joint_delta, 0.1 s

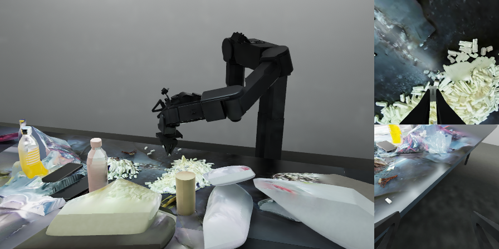R joints 3 6 -1 -112 -5 -1 43, 437 -236 126, 92 -2 -39, -1 -100 2, 99. L joints 70 -32 -89 64 60 -49 -60, 507 180 83, 1 -10 -99, -100 -8 0, 8. Camera 1005 1739 811, -33 -88 -34, -94 35 0

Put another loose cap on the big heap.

R500498502501503499499500 L496418505552500496509497
